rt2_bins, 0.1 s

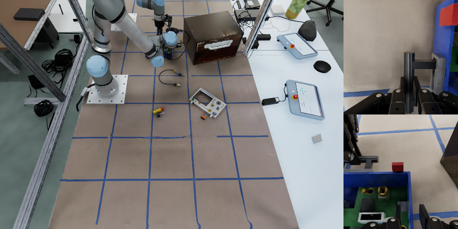R 444 -11 59, 4 64 -77, 100 -7 0, 28. L 349 107 47, -1 -1 -100, -7 -100 1, 14. Camera 436 -1136 1006, 0 49 -87, 100 -1 0

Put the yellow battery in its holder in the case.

0 127 121 140 128 135 120 174 129 128 128 128 128 128 255
